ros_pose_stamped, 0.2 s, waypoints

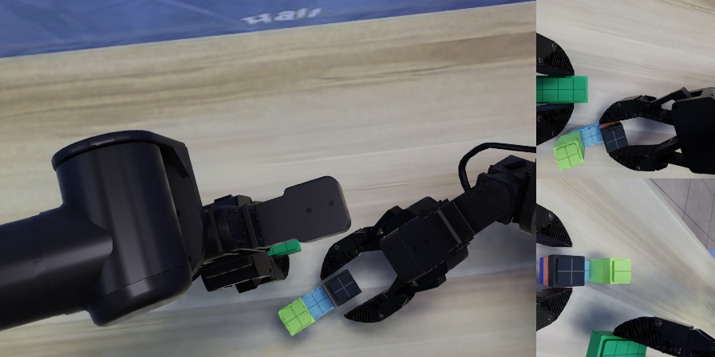R 172 -89 44, -21 68 -71, 95 30 0, 46. L 241 -18 106, 2 -32 -95, -100 -2 -1, 31. Camera 154 7 972, 18 -5 -98, -25 -97 0
right_pose: {position: {x: 0.1724, y: -0.0893, z: 0.0436}, orientation: {x: -0.545, y: -0.746, z: -0.227, w: 0.309}}
right_gripper: {position: 0.0464}
left_pose: {position: {x: 0.2411, y: -0.0178, z: 0.1063}, orientation: {x: 0.705, y: -0.691, z: 0.118, w: 0.109}}
left_gripper: {position: 0.0306}

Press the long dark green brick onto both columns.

right_pose: {position: {x: 0.1755, y: -0.0912, z: 0.0400}, orientation: {x: -0.543, y: -0.736, z: -0.241, w: 0.326}}
right_gripper: {position: 0.0467}
left_pose: {position: {x: 0.2079, y: -0.0361, z: 0.1167}, orientation: {x: 0.739, y: -0.652, z: 0.126, w: 0.111}}
left_gripper: {position: 0.0004}
